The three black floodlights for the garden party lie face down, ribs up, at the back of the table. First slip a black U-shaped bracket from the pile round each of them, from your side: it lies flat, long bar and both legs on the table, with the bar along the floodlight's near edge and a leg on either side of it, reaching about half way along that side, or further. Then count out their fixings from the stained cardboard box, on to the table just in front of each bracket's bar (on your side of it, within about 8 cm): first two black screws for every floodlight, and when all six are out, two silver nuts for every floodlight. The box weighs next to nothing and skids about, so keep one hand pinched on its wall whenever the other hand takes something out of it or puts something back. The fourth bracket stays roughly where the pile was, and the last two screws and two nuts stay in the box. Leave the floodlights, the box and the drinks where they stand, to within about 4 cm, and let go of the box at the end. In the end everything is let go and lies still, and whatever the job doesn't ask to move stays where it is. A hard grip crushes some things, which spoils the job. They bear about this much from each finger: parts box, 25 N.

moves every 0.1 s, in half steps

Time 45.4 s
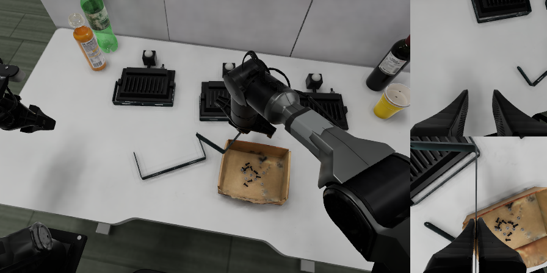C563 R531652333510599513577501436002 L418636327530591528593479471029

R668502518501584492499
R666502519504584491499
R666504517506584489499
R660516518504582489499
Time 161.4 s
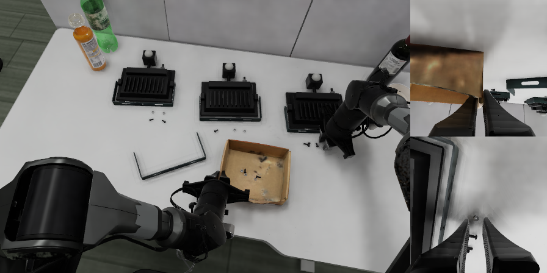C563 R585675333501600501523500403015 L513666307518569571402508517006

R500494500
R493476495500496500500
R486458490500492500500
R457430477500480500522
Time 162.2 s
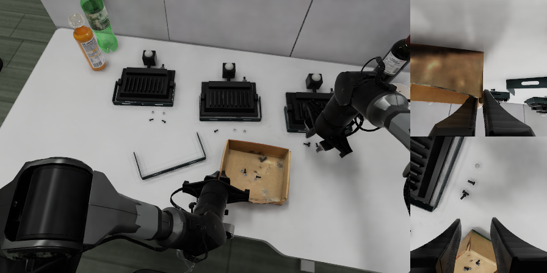C563 R572659326501600502543501410036 L513666307518569571402508517006

R368438424498438500500
R366480425498436500500
R366512425498436500500
R381552436500444500500
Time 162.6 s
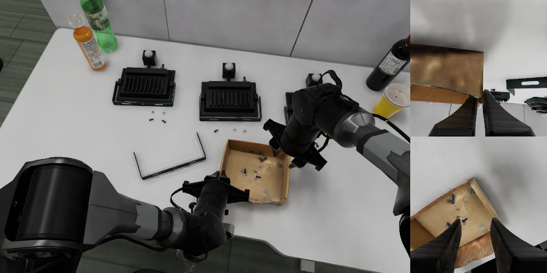C563 R548656312501600499574498433036 L513666307518569571402508517006

R395576450502452502500
R426570471505466503500
R452562482502476502500
R474534492502488502500
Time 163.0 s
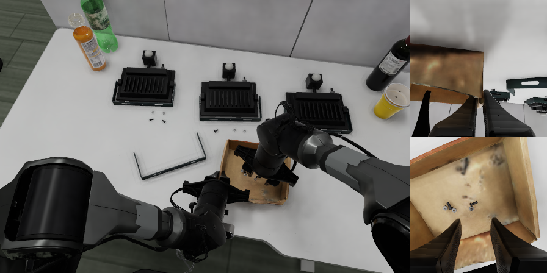C563 R537667306501600500585499447036 L513666307518569571402508517006

R486514499502494502500
R490502500
R492500499
R494500499
R494500499
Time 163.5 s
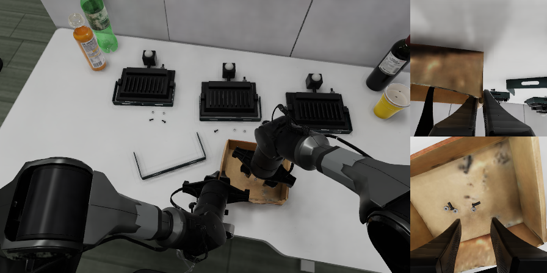C563 R536668306500600500585500448036 L513666307518569571402508517006

R496500499
hold
hold
hold
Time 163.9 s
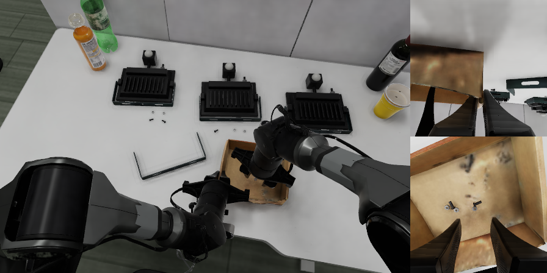C563 R536668306500600501586500448036 L513666307518569571402508517006

hold
R500504500500500500495
R500510500500500500495
R498520502500500500492
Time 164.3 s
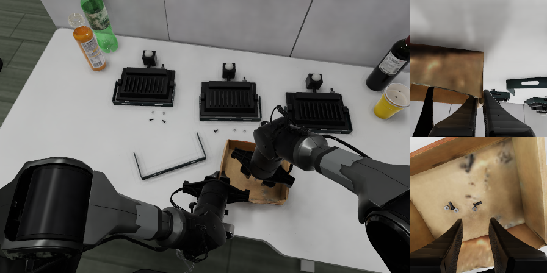C563 R536668306500600501586500449031 L513666307518569571402508517006

R499528504500500500492
R501528504500500500492
R500526502500500500492
R500520502500500500492
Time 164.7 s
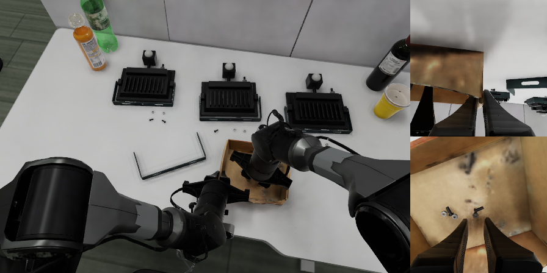C563 R536673306500600500586500449019 L513666307518569571402508517006

R500514502500500500495
R502510502
R502508502
R502506502
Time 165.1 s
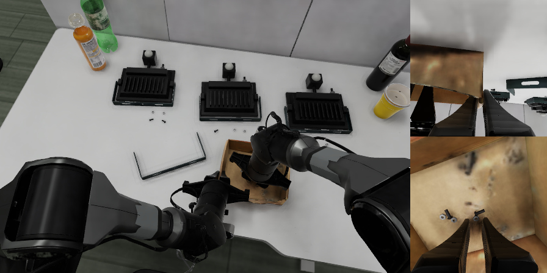C563 R536675307500600500586500449015 L513666307518569571402508517006

R502504502
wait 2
R507500503
R509500506
R507500505
